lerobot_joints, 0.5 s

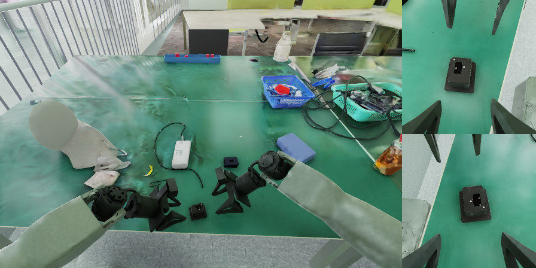R joints -35 -39 50 102 -14 -31 65, 499 7 56, -13 73 -67, 99 12 -5, 62. L joints 15 59 -37 -118 34 32 36, 467 123 60, 23 -75 -62, -95 -31 2, 51. Torso joints -450. Base. Camera 155 61 624, 77 0 -64, -1 -100 0
{"right_j1.pos": -35.1, "right_j2.pos": -38.9, "right_j3.pos": 50.4, "right_j4.pos": 101.7, "right_j5.pos": -14.1, "right_j6.pos": -31.3, "right_j7.pos": 64.5, "right_grip.pos": 69, "left_j1.pos": 15.0, "left_j2.pos": 59.5, "left_j3.pos": -36.6, "left_j4.pos": -117.5, "left_j5.pos": 34.2, "left_j6.pos": 31.8, "left_j7.pos": 36.0, "left_grip.pos": 56, "t1.pos": -450.0, "forward.pos": 0.0, "left.pos": 0.0, "turn_left.pos": 0.0}

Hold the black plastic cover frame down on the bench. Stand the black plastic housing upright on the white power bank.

{"right_j1.pos": -37.2, "right_j2.pos": -36.8, "right_j3.pos": 52.4, "right_j4.pos": 97.6, "right_j5.pos": -13.3, "right_j6.pos": -27.5, "right_j7.pos": 67.7, "right_grip.pos": 70, "left_j1.pos": 18.0, "left_j2.pos": 57.7, "left_j3.pos": -38.6, "left_j4.pos": -114.3, "left_j5.pos": 31.6, "left_j6.pos": 29.5, "left_j7.pos": 40.3, "left_grip.pos": 57, "t1.pos": -450.0, "forward.pos": -0.2, "left.pos": -0.2, "turn_left.pos": 0.0}
